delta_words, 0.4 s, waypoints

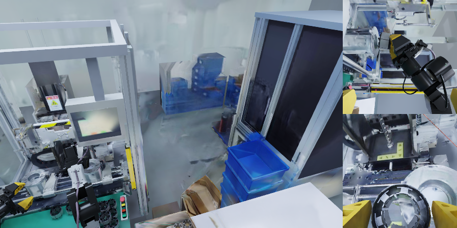R -547 851 829, -32 60 73, 95 17 28, 60. L -698 816 597, 45 2 89, -1 -100 2, 94. Camera 1104, 0 53 85, 100 0 0

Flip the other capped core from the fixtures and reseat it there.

R left 24 up 24 near 96 tipnear 10 ccw 2 tipleft 28 close 41 L right 38 down 1 away 13 ccw 1 close 1
